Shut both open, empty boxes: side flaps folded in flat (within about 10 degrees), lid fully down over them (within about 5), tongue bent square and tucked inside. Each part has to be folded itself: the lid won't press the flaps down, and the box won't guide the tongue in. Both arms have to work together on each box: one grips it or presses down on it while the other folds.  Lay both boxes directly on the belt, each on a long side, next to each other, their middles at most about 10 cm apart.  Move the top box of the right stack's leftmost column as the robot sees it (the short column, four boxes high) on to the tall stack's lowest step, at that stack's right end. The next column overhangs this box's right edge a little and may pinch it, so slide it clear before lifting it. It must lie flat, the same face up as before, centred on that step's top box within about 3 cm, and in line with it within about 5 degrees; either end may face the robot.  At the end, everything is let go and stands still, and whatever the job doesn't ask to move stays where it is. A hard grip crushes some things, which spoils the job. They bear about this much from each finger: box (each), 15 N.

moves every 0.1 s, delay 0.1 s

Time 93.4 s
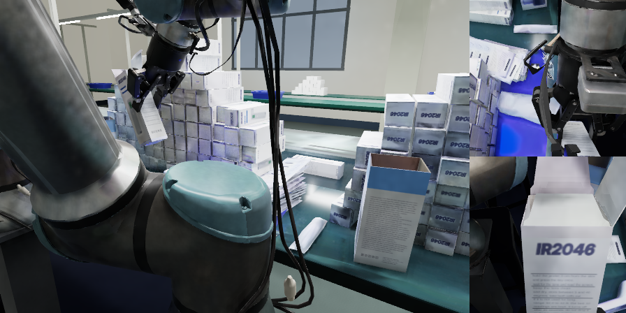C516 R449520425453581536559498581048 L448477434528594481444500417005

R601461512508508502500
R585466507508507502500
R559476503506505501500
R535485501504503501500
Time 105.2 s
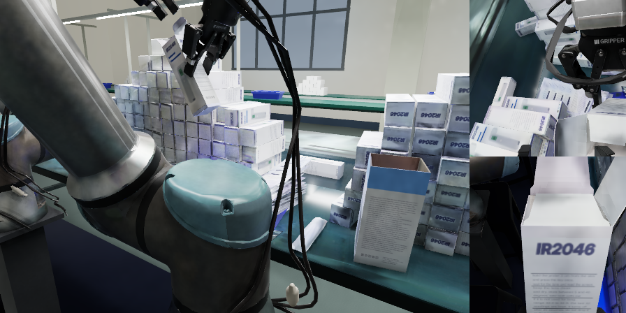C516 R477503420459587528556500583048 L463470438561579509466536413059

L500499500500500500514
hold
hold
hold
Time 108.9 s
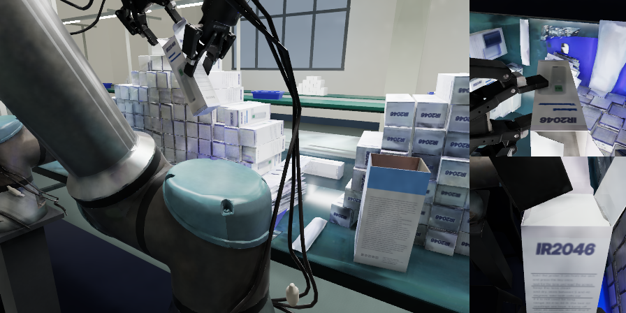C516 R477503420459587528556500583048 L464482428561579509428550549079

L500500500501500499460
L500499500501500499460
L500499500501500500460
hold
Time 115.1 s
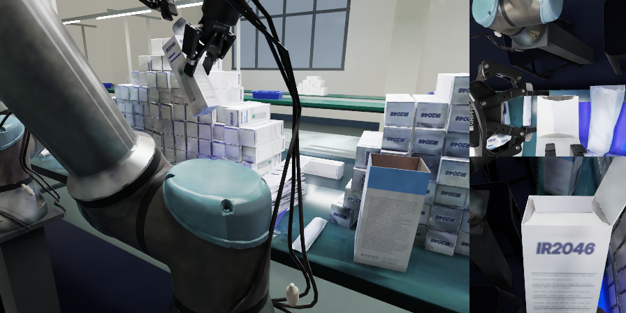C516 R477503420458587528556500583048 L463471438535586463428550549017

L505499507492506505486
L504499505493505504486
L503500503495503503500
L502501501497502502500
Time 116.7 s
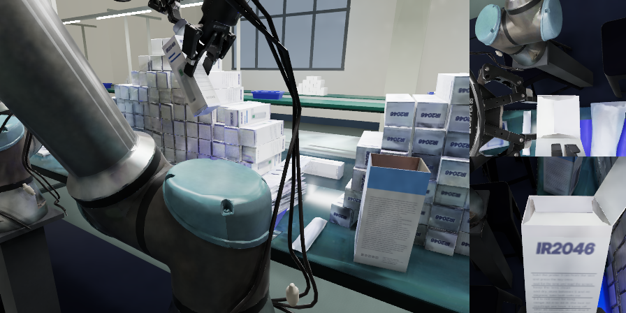C516 R477503420459587528556500583048 L465473439527584454428550549005

L501501499
hold
hold
hold
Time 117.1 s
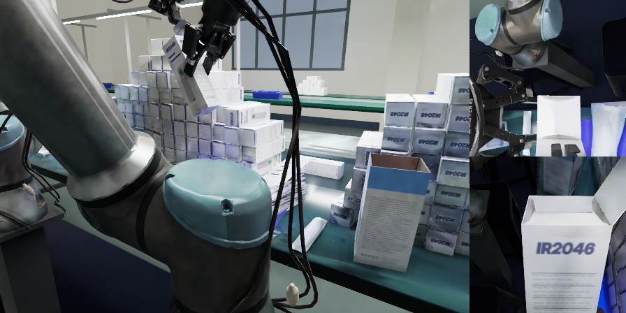C516 R477503420459587528556500583048 L466473439527584454428550549005

L500500499
L500501499
hold
L500502499
L500502499
L500502499
L501502499
L501502499
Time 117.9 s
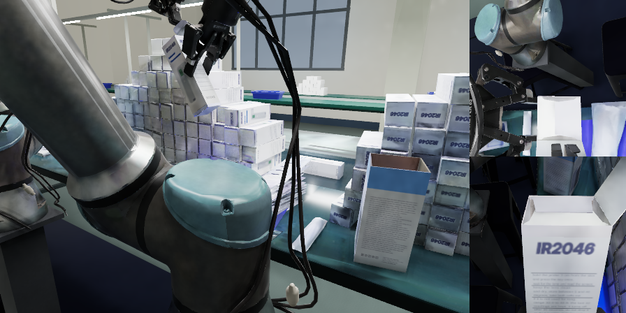C516 R477503420459587528556500583048 L466474438527584454428550549005

L501502499
hold
hold
L500502499
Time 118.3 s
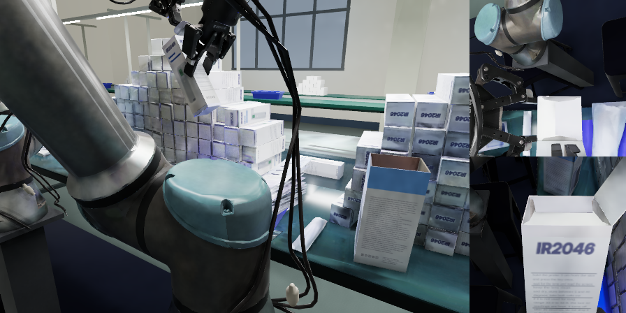C516 R477503420459587528556500583048 L466474438527584454428550549005

L500502499
L500502499
L500500500
hold
hold
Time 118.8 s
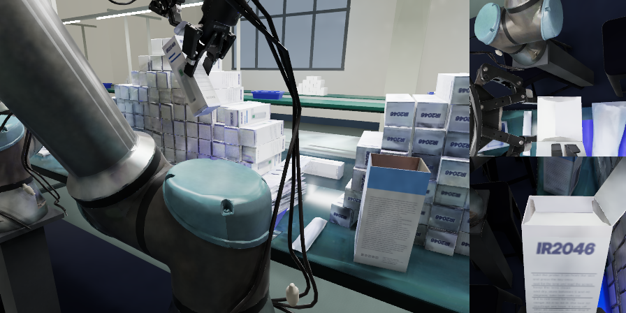C516 R477503420459587528556500583048 L466475438528584454428550549005

L499498501
L499498502
L499498502
L500498502
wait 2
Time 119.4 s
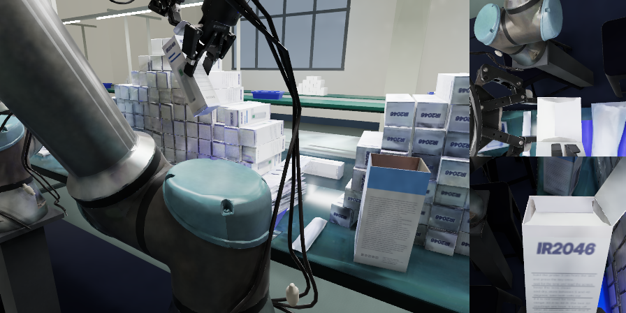C516 R477503420458587528556500583048 L466474438527584454428550549005

hold
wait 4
L499498502
L499495505
L503497509504497497494
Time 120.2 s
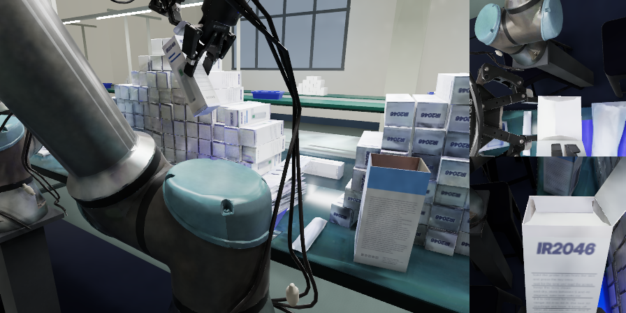C516 R477503420458587528556500583048 L466474438527584454428550549005

L508500513509494494514
L508501512509494494500
L510504512511492493500
L512505513513491492505
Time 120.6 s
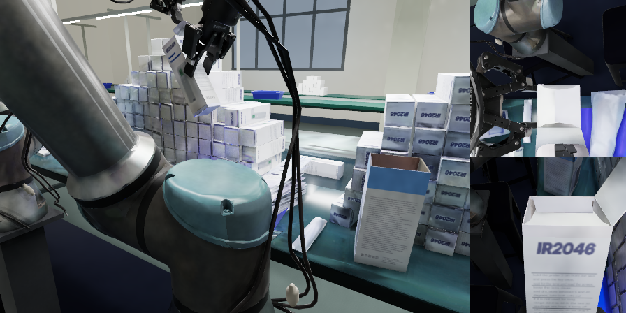C516 R477503420459587528556500583048 L467473441532585459428550549007

L511505511511493493491
L512505512512492492486
L513506513513491491486
L511505511511493493500
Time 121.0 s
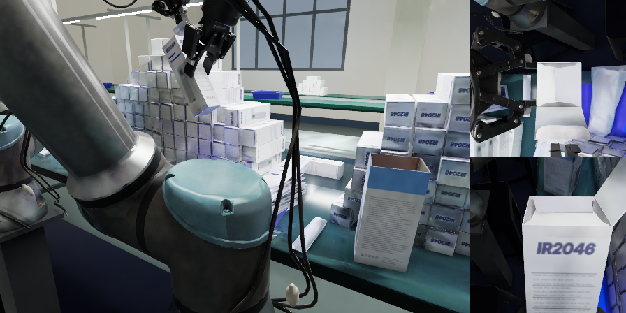C516 R477503420459587528556500583048 L470475444539587470428550549006

L508508504508494494500
L505510496505497497500
L502511491502498498500
L497508487
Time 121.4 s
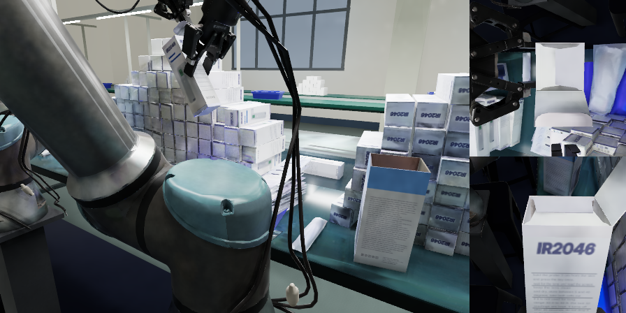C516 R477503420459587528556500583048 L472476445545587478428550549005

L492504485
L489500483
L486498482
L485497481
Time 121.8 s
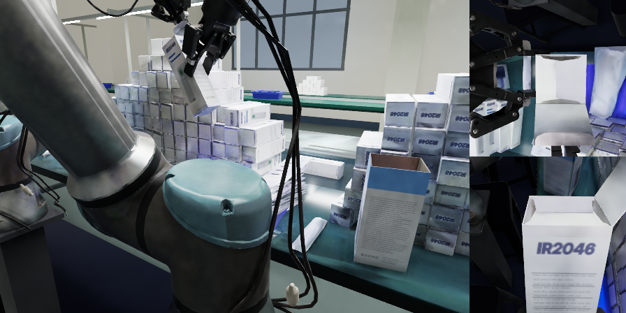C516 R477503420459587528556500583048 L471478442546586479428550549005

L484497481
L486497484
L489500484
L491503484
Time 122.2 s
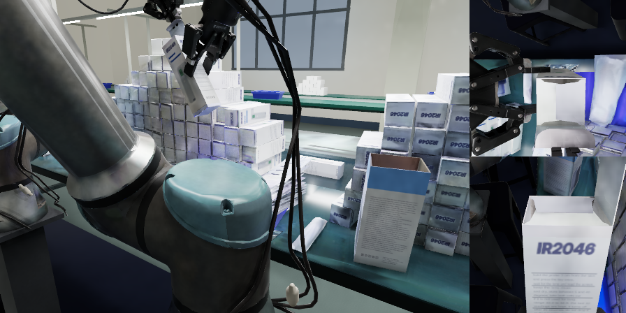C516 R477503420459587528556500583048 L467477438546586479429550549005

L493505484
L494506485
L495506486
L495506487
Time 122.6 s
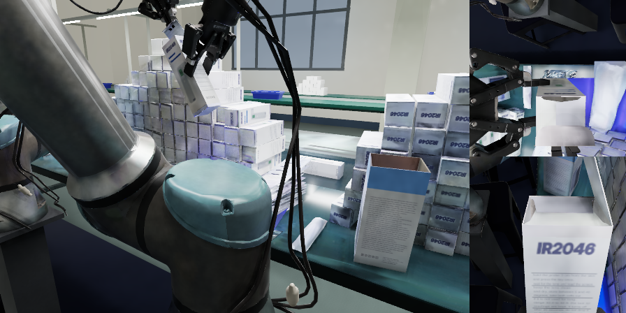C516 R477503420459587528556500583048 L466477434546586479428550549005

L496506488
L497506490
L498507491
L499507492
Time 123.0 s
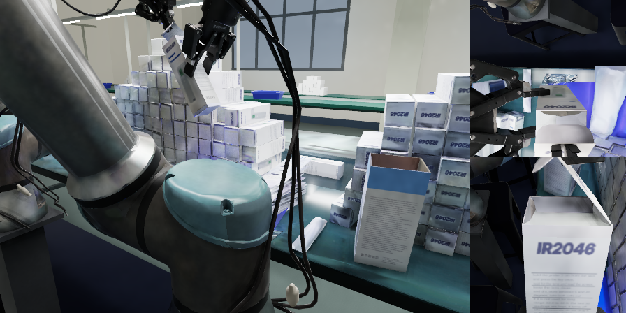C516 R477503420459587528556500583048 L465479431546586479428550549005

L499506493
L500506494
L500505495
L500505495
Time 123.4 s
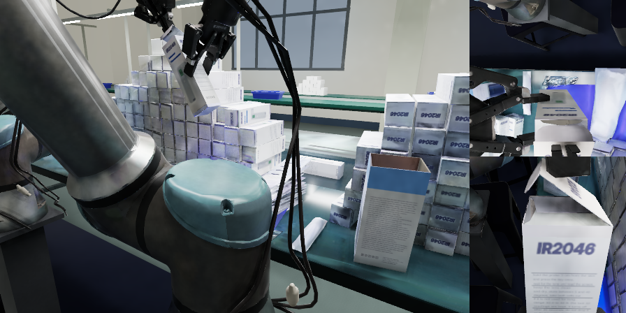C516 R477503420459587528556500583048 L464480430546586479428550549005

L500505496
L500504496
L500504497
L500504497
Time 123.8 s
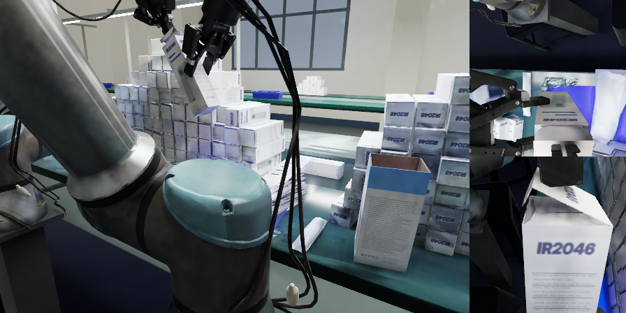C516 R477503420459587528556500583048 L464481429546586479428550549005

L500504497
L500504497
L500504497
L500503497
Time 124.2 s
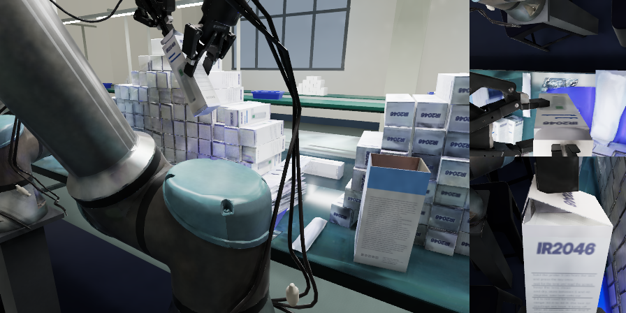C516 R477503420459587528556500583048 L465482428546586479428550549005

L500503497
L500503497
L500503497
L500503497
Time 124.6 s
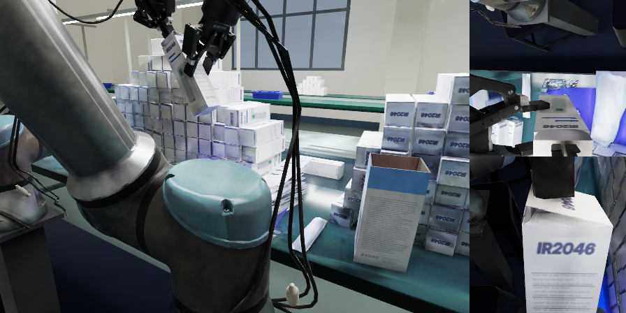C516 R477503420459587528556500583048 L465483428546586479428550549005

L500502498
L500502498
hold
hold
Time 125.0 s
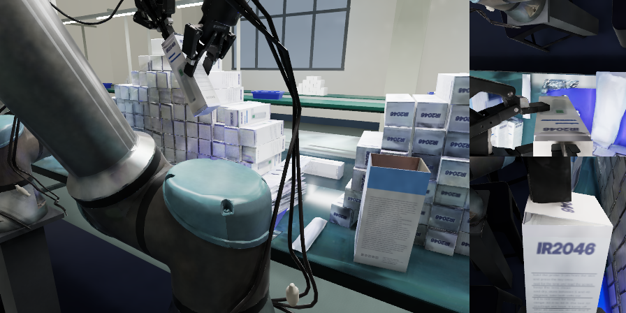C516 R477503420459587528556500583048 L465483427546586479428550549005

hold
L500501500
L501501500
L501502500
L501502500
L501502499
L501502499
L501502499
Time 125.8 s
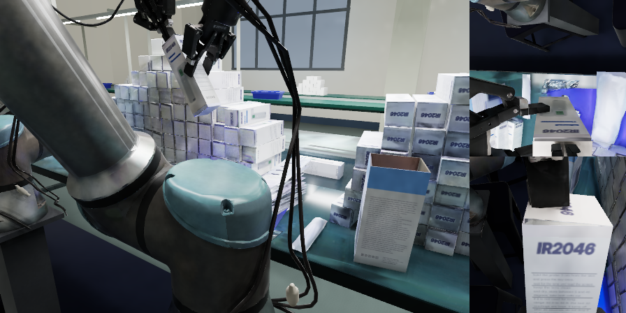C516 R477503420459587528556500583048 L465484427546586479429550549005

L501502499
L501502500
L501502500
L501502500
L502502500
L502503499
L502503499
L500500500
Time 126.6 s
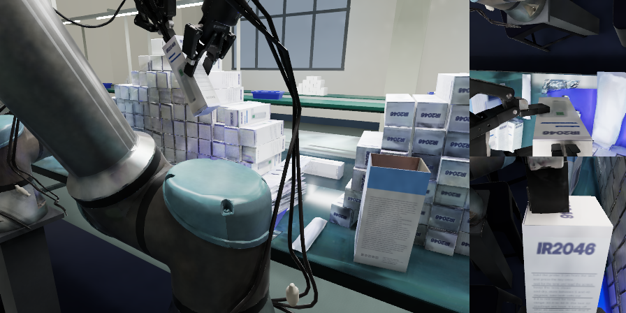C516 R477503420459587528556500583048 L465485426546586479429550549005

hold
hold
L498498501
L498497501
L498497501
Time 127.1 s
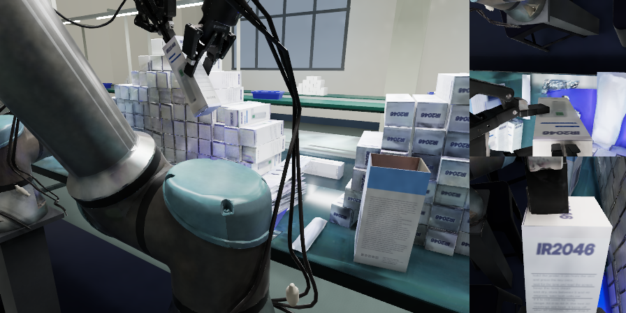C516 R477503420459587528556500583048 L465485426546586479428550549005

L493483507503498498494
L488469513506496496514
L487462519512492492500
L488459522516489489500
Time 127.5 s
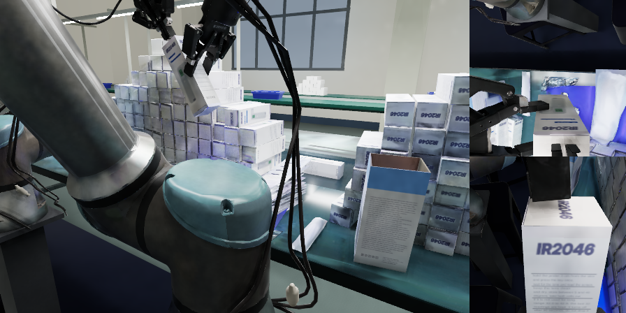C516 R477503420458587528556500583048 L464482428547586481428550549003

L489459525520486487505
L490460526522485485491
L493469520517488488486
L495478514511492491486
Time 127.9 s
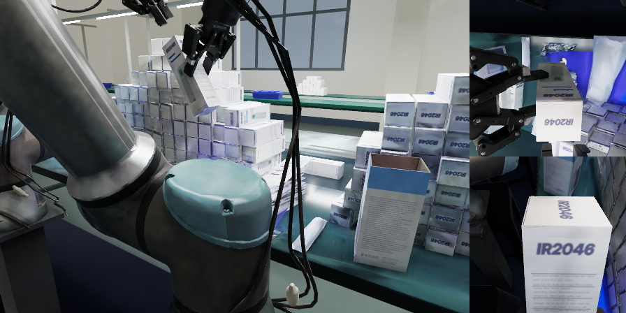C516 R477503420458587528556500583048 L461473433557582500428549549013

L497487509506495495500
L499493505503498497500
L499497502
hold
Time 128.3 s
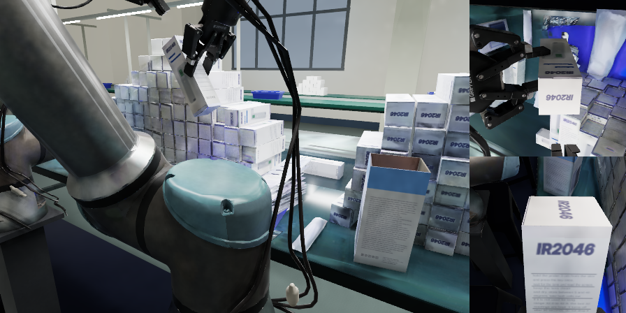C516 R477503420458587528556500583048 L460469436561579509429550549005

hold
hold
hold
hold
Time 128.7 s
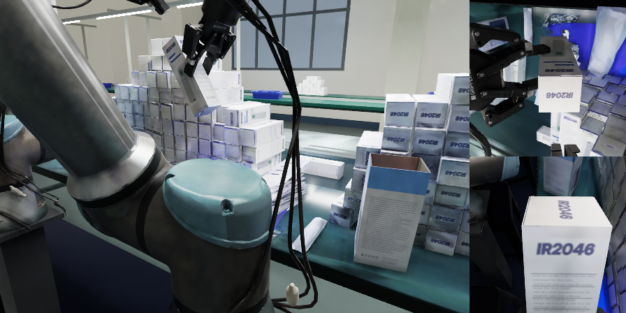C516 R477503420459587528556500583048 L460468436562578509429550549005

hold
R504499502500500499500
R514496509498500497500
R529492520495500494500
R548487534492500491500
R567485548489500487500
R585486563486500484500
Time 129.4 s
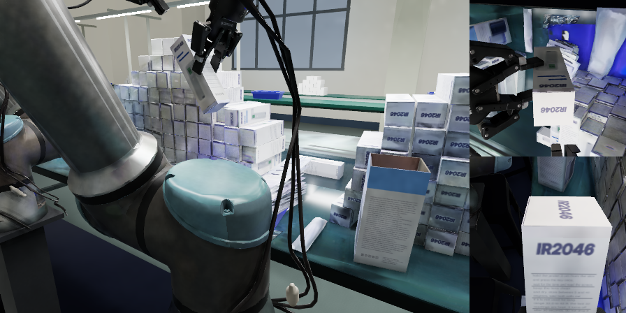C516 R483501424462589525556501583048 L460468436562578509429550549005

R600491576484499481500
R580495562487499485500
R587502569486499484500
R591509575486500483500
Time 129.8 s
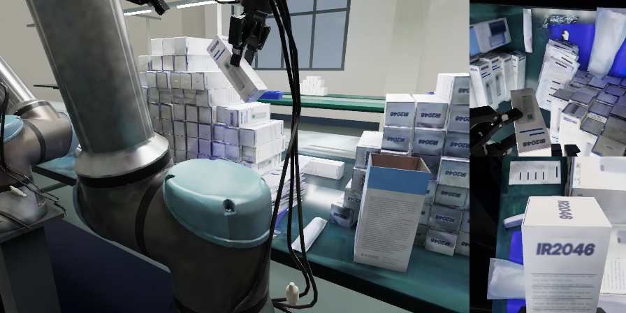C516 R504498439475596514556503583048 L460468436561578509429550549005

R600517584485500481500
R580516568488500484500
R580522570488500484500
R575527568489499484500
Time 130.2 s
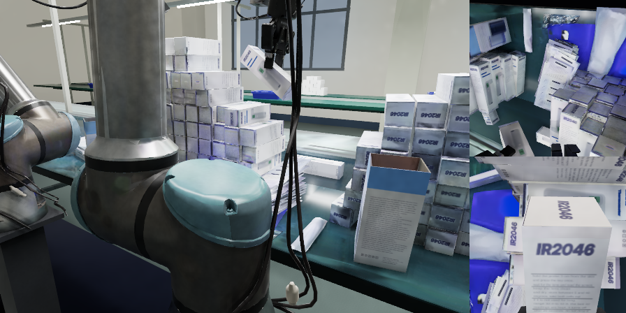C516 R526501457488599502556505582048 L460468436561578509429550549005

R572530566490499484500
R564530560491499486500
R549525546493500489500
R533517531495500493500
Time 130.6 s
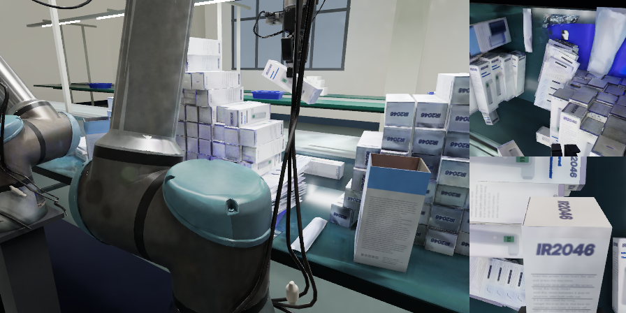C516 R543507472501600493557505582048 L460468436561578509429550549005

R519511518497500496500
R510506510
R504503505
R502502503
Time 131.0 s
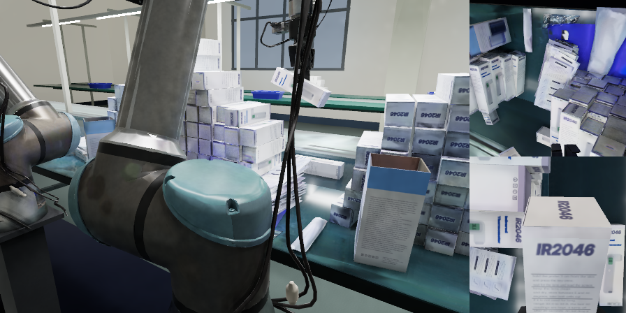C516 R550510478506599490557505582048 L460468436561578509429550549005

hold
hold
hold
R504506504500500499500
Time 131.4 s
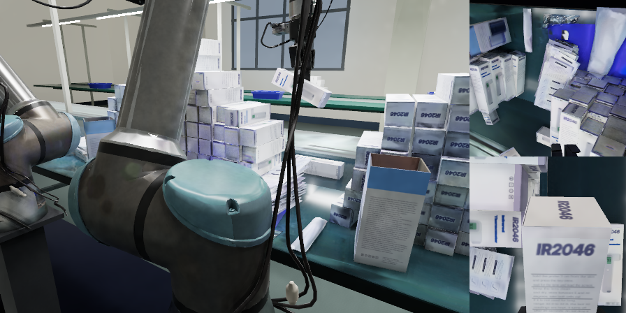C516 R550511478506599490557505582048 L460468436561578509429550549005

R518522517498500495500
R536547535495500491500
R555577554492499486500
R569606568490499481500
R557590557491499484500
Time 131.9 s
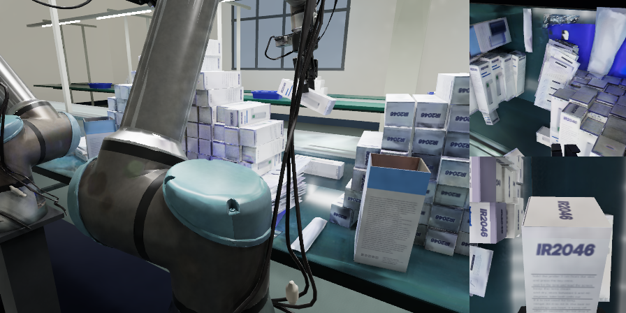C516 R558521485512598486557505582048 L460468436561578509429550549005

R560606559491499482500
R558616557491499481500
R545594544493499485500
R543600541493499484500
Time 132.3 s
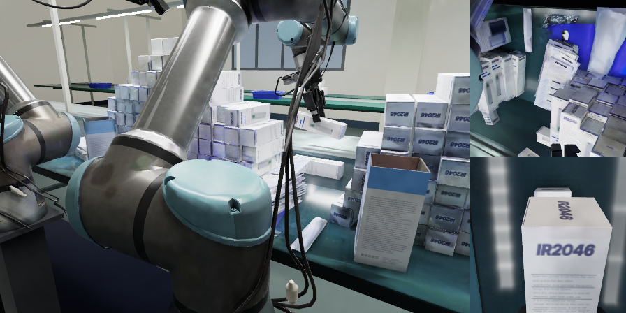C516 R572546500527594478557503582048 L460468436561578509429550549005

R536594534493499485500
R529580527494499487500
R520557519496499491500
R512535511498499494500
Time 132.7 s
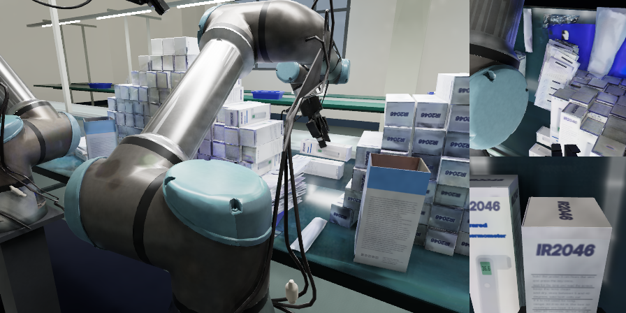C516 R582568508538588473556501583048 L460468436562578509429550549005

R506518506499500497500
R503509503
R501504501
hold
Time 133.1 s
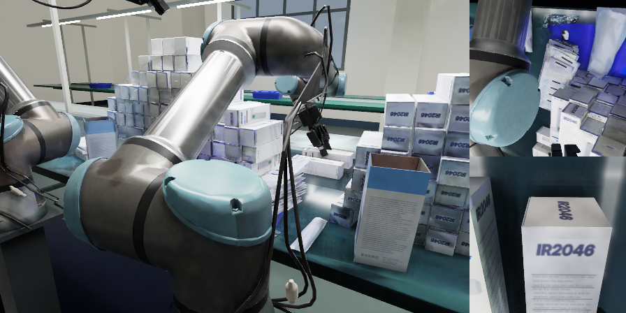C516 R584575511541587472556500583048 L460468436562578509429550549005

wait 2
R500501500
R500502500
R500504500
R500505499
R500506499
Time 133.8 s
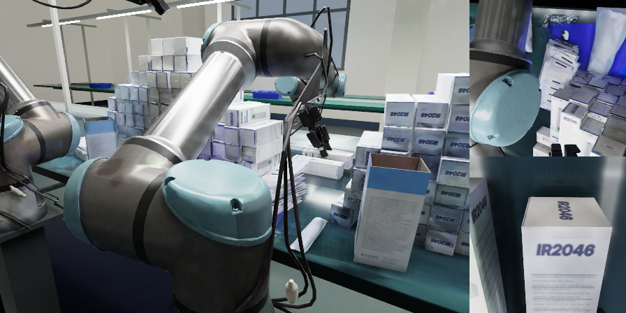C516 R584575511542586472556500583048 L460468436562578509429550549005

R500505499
R500505499
R500505500
R500505500
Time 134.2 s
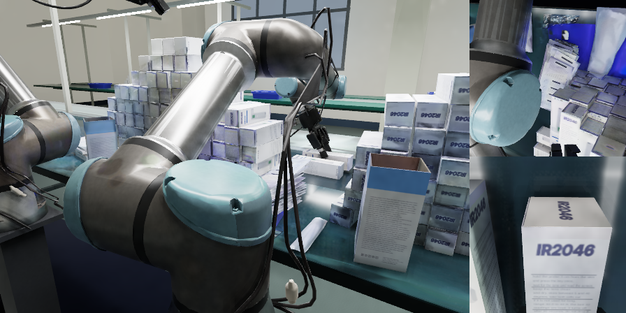C516 R584576511542586472556500583048 L460468436562578509429550549005

R500505500
R500505500
R500505499
R500505499
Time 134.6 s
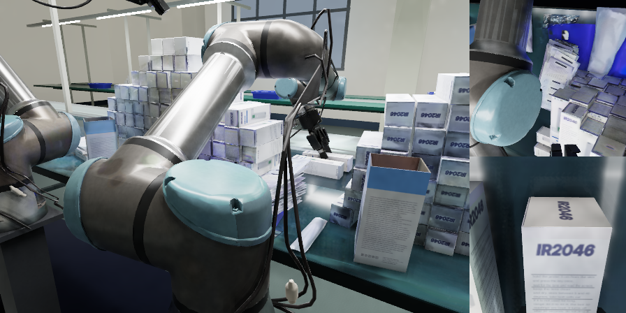C516 R584577511542586472556500583048 L460468436562578509429550549005

R500505499
R500504499
R500503499
R500502499
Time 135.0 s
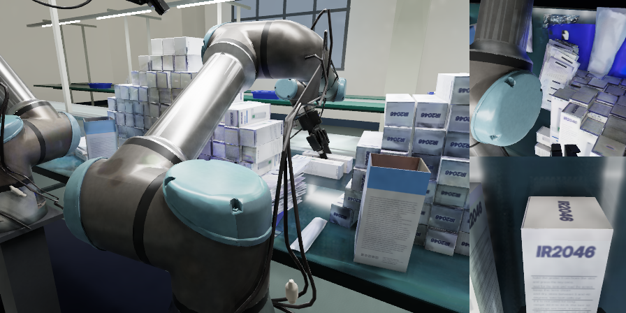C516 R584578511542586472556500583048 L460468436562578509429550549005

R500502499
R500502499
R499502499
R499502499
R499502499
hold
R500502499500500500515
R500502499500500500515
R500502499500500500515
R499501499500500501515
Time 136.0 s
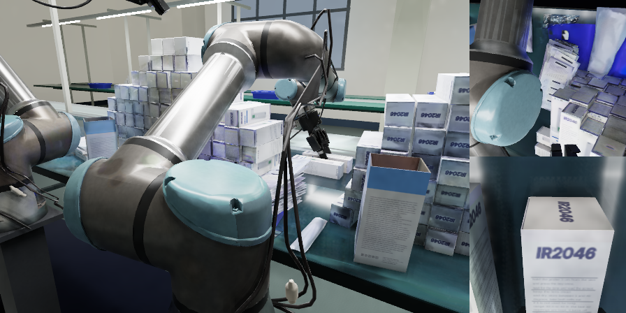C516 R584579511542586472556499583051 L460468436562578509429550549005

R500500500500500501508
hold
hold
hold
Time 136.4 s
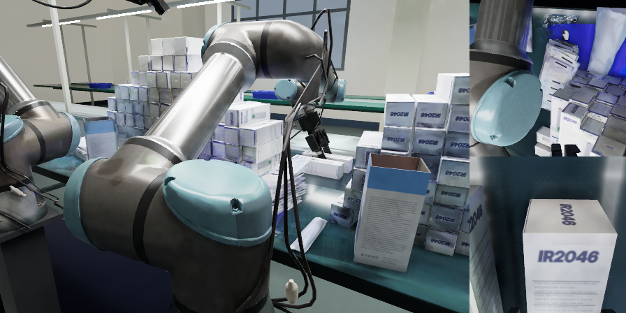C516 R584579511542587472556500583063 L460468436562578509429550549005

hold
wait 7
R500478497500499500500
R500457494499498501500
R501440480498494505500
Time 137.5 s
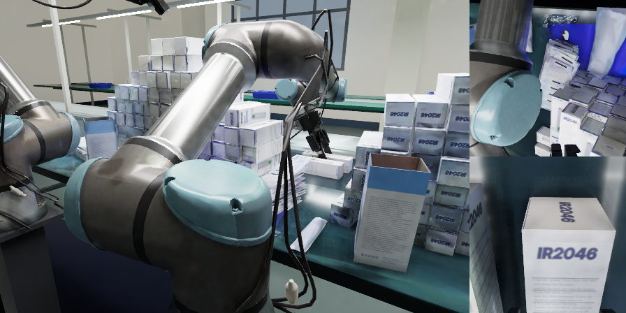C516 R584578510541587472556500583063 L460468436562578509429550549005

R502429467498491509500
R503427454497488513500
R503429443496485516500
R502446453497488513500
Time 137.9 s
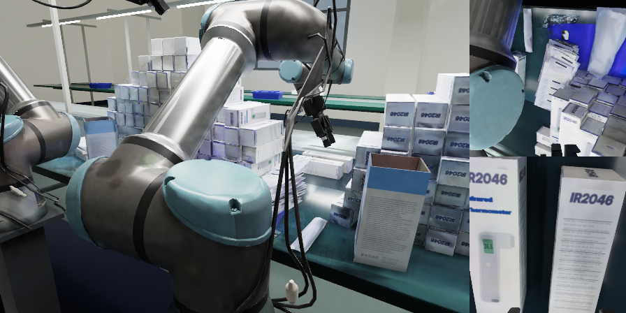C516 R584563504537589473550505586063 L460468436562578509429550549005

R503447450497487514500
R503447447496486515500
R503442441496485517500
R504437435495483518500
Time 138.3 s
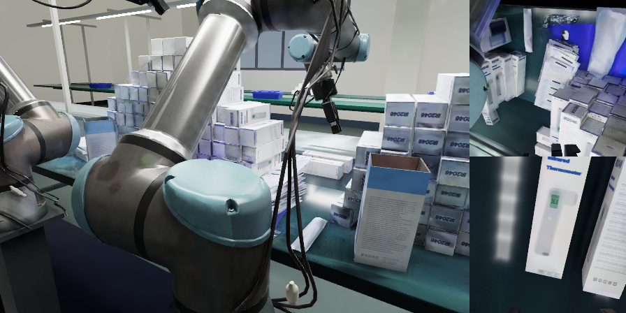C516 R585550492529592474539514591063 L460468436562578509429550549005

R502451449497487514500
R502449448497487515500
R502448446497486515500
R503442440496485517500
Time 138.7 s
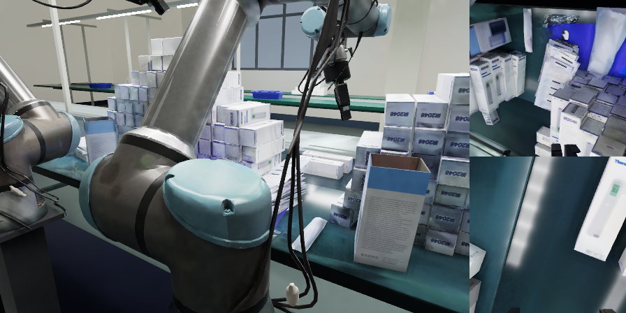C516 R586537478520594474525521594063 L460468436562578509429550549005

R503438435496483518500
R502451449496487514500
R501465464498491510500
R500478480499495506500
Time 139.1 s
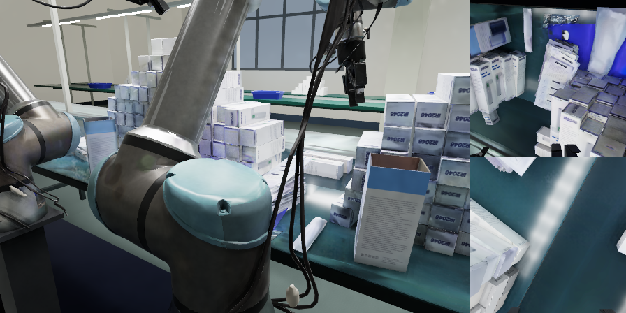C516 R587524464510595472510527596063 L460468436562578509429550549005

R500487490500497503500
R500493495
R500495498
R500497499
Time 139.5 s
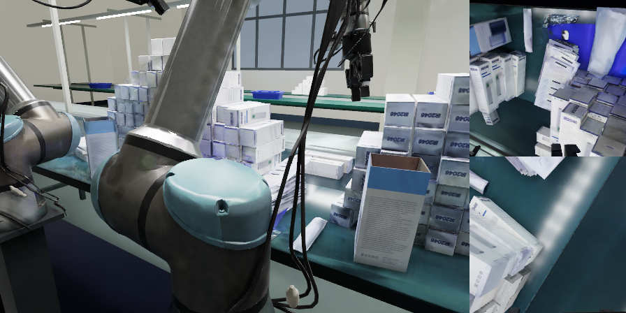C516 R587521461508596472506528596063 L460468436562578509429550549005

R500498500
hold
hold
R500502500499500501500
